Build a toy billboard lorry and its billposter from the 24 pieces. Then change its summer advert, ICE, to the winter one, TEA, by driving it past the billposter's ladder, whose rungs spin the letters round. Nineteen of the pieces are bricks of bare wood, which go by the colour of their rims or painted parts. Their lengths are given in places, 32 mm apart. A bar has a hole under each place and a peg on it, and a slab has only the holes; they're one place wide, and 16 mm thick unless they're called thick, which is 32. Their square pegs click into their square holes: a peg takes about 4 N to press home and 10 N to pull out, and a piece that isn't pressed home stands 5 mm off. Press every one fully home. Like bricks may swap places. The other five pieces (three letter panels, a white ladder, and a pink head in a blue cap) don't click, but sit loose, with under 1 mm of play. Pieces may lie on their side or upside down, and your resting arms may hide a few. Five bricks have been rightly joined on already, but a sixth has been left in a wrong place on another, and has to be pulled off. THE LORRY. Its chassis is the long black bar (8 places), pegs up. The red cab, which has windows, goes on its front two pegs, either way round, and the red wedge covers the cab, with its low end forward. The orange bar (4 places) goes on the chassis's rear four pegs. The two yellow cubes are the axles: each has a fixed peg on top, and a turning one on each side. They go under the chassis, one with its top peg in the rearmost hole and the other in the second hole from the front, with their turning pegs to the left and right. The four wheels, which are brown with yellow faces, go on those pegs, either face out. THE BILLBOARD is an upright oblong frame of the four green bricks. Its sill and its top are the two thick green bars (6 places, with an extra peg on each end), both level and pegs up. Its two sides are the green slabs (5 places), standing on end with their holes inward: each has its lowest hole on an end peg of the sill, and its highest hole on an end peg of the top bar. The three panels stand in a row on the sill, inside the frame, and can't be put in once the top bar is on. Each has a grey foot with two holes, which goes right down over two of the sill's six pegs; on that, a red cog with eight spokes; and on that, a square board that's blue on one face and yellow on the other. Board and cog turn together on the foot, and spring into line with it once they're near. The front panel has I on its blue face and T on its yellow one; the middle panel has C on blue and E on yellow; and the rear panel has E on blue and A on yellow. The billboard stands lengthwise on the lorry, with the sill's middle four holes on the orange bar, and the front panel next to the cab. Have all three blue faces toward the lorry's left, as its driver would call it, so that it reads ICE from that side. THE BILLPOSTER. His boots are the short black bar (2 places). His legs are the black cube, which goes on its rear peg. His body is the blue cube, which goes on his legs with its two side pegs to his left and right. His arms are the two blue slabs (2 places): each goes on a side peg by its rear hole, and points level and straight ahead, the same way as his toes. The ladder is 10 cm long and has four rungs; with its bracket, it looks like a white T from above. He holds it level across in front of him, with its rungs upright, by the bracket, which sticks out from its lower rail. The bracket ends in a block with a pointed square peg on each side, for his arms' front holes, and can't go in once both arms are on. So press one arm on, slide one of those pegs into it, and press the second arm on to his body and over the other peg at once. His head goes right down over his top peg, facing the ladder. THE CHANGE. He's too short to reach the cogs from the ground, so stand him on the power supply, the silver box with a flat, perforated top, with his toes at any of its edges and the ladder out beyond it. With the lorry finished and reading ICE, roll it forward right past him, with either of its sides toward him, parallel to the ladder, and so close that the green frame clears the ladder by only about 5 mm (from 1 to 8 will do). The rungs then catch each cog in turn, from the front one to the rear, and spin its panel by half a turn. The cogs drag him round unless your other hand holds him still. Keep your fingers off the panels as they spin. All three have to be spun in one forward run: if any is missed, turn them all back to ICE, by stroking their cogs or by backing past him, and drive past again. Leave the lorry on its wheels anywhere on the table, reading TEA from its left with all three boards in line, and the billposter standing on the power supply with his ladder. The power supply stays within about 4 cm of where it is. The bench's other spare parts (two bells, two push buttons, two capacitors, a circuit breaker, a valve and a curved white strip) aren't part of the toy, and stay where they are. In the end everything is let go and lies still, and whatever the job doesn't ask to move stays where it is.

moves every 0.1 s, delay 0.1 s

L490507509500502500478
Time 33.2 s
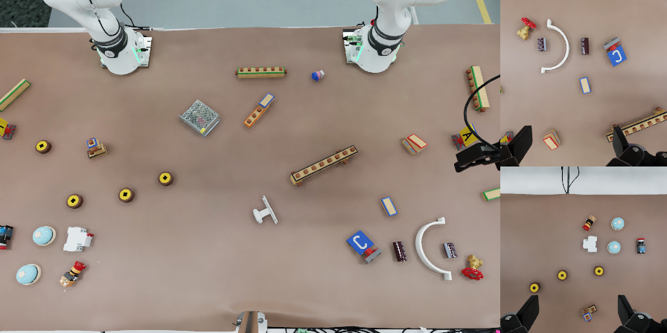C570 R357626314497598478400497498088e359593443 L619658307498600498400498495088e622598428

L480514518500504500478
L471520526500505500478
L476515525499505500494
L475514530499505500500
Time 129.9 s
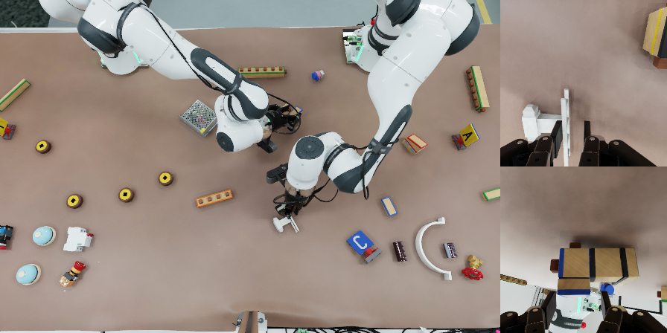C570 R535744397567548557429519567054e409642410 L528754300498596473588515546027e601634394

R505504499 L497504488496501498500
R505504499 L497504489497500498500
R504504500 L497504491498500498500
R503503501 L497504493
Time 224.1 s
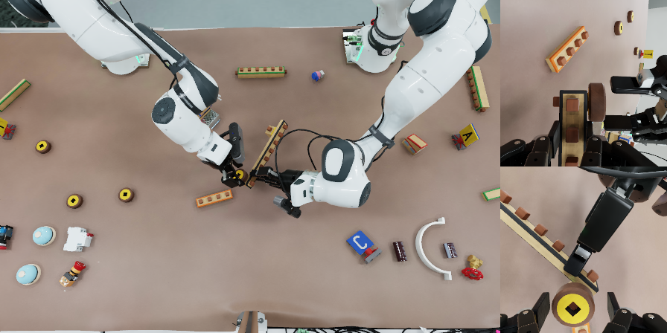C570 R487728327548587485512476404068e382618410 L496734330421551533451414514031e613639390

R469486505504502502500 L498495499
R455487505506505504500 L498495499
R456494505506505504500 L498495500
R453503504508507505519 L498495500
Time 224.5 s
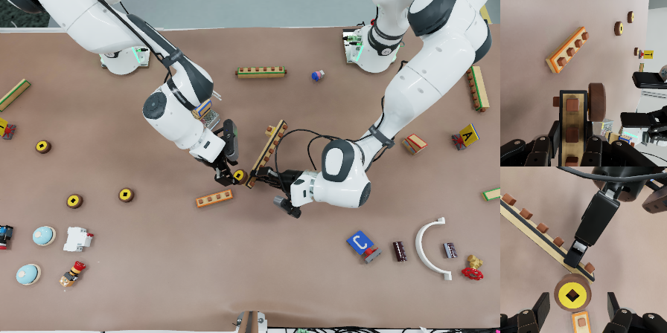C570 R479722327546587484508478403068e379613414 L496733330421551533451414514031e613639390

R452512504509509505519 L499496499
R449517503510511506519 L500497499
R458516502509509505507 L501498499
R456516501509510506500
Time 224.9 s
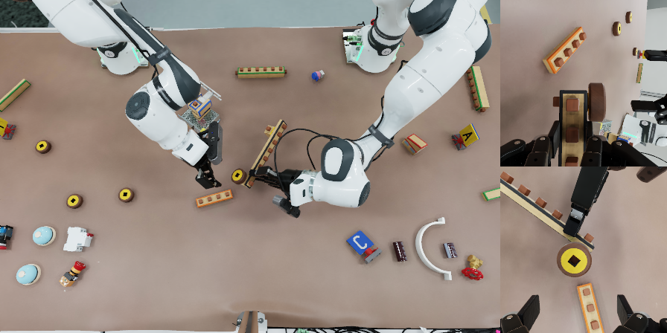C570 R469724327542589486502483401087e376610416 L496733330420551533451414514031e613639390

R455515500509512506500
R450515499510513506500
R458512500508511505500
R456512500508511505500
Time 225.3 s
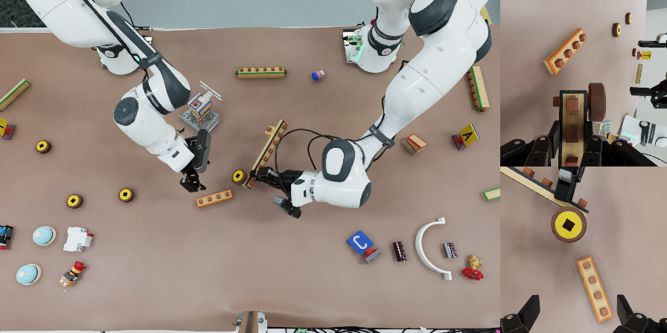C570 R455727325536592487491490401087e374608417 L496732329420550533451414514031e614639390

R454513501508512506500
R449515501509513507500
R458513502508511506500
R457513501508511506500
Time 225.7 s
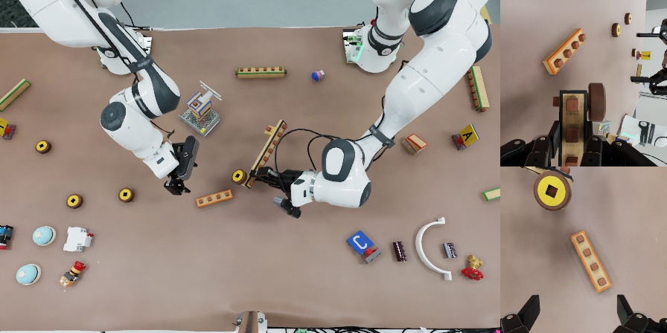C570 R444730324531594489481495402087e372607418 L496732329420550532452414514031e614639390

R455514501508512506500
R449515500508513507500
R457513500507511506500
R455514500506511507500
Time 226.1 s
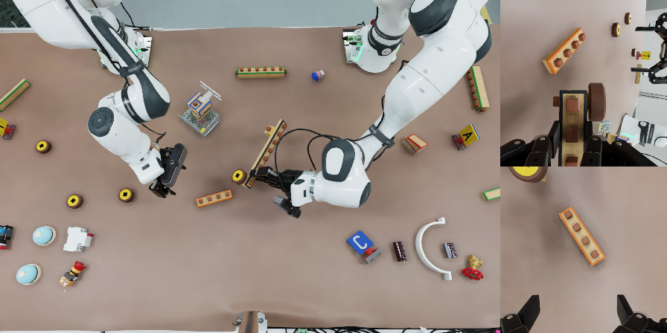C570 R432733323527596491470500405087e370607419 L496732330420550533452414514031e614639390

R453514500507512508500
R448516500507513509500
R456514501506510508500
R454514500505510508500
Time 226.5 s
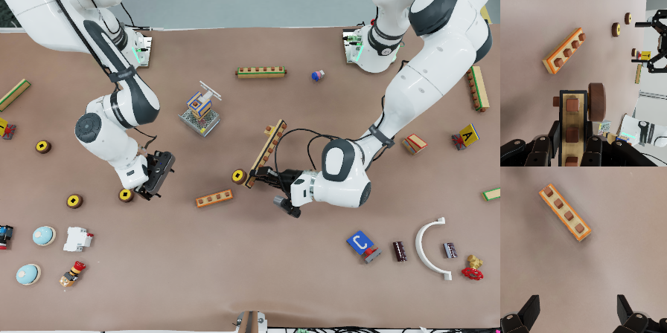C570 R423735322523597493460502409087e369606419 L496732330420550533452414514031e614639390

R452515501506511509500
R446516500506512510500
R455514501506510509500
R454514500505510509500
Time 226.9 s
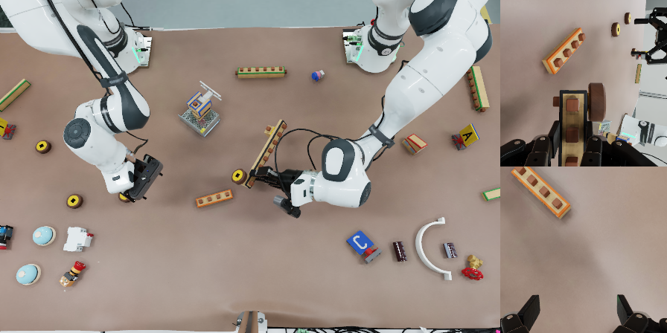C570 R409738321517598494448504415087e368607418 L496732330420550533452414514031e614639390

R453515500505511509500
R449517499505512510500
R456516500505510509500
R460516500505509508500
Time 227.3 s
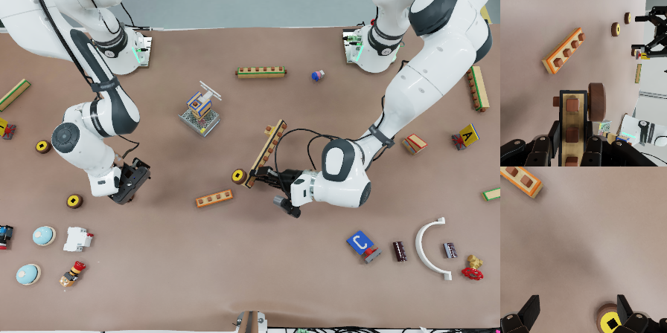C570 R398740320511599495439503421087e367607418 L496732330420550533452414514031e614639390

R465516500504508508500
R468516500504507508500
R470516500504506507500
R474516500504505507500
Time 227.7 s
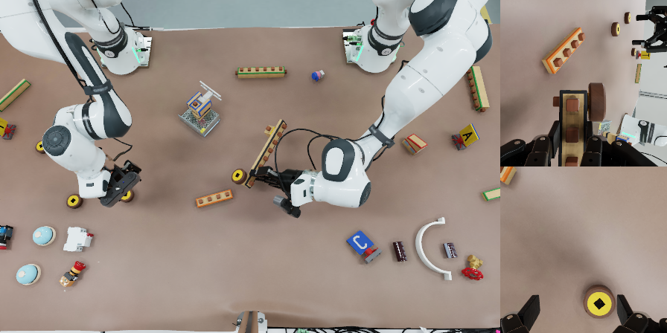C570 R390741320508600496433503426087e366607418 L496732330420550533452414514031e614639390

R477516500504504507500
R479516500504503506500
R481516499503503506500
R481515498503503506500
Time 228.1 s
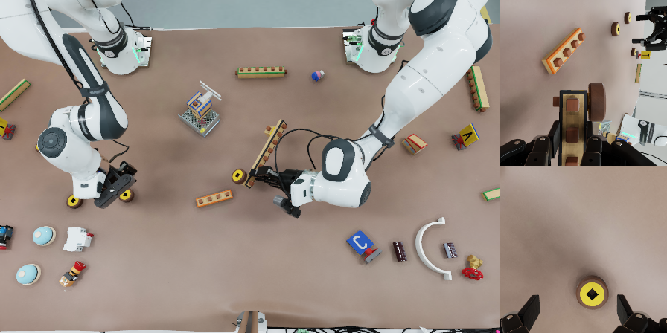C570 R387742320506600497430502429087e365607417 L496732330420550533452414514031e614639390

R481515498503503506500
R483515498503502506500
R486514498503501506500
R488513498503500505500
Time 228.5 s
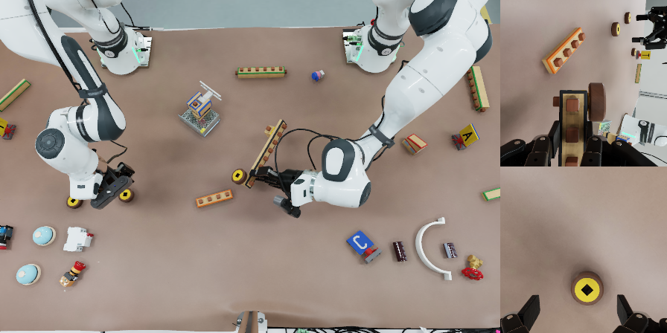C570 R384742320505600497428502431087e365607417 L496732330420550533452414514031e614639390

R490513498503500505500
R490512498503500505500
R490512498503500505500
R492511497502500504500
